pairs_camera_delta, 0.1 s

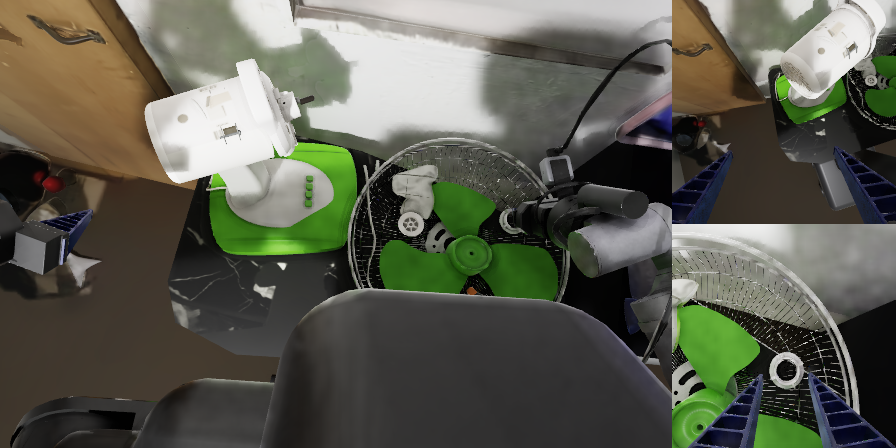R 369 -30 870, -6 -24 97, 99 -13 3, 46. L -287 -27 429, 16 -31 94, 94 34 -5, 103. Camera 930, 0 -24 -97

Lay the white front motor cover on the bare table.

R: position x=-1 y=+1 z=+0 rotation rx=-0.1 ry=-0.1 rz=+0.1 grip=-1
